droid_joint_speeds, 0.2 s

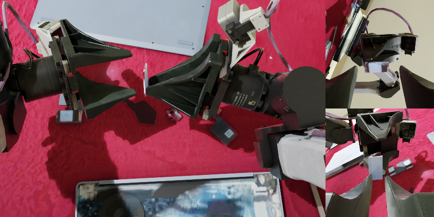R joints 12 125 57 86 -63 45, 405 35 136, 24 96 14, 86 -14 -48, 19. L joints 5 117 63 25 73 -89, 422 82 138, 33 -93 -14, 48 4 88, 65. Camera 158 12 702, 35 2 -94, 1 -100 -2

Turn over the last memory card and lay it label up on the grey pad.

[0.00, 0.00, 0.00, 0.00, 0.00, 0.00, 0.93, -0.07, -0.14, -0.05, -0.01, 0.01, 0.00, 0.24]
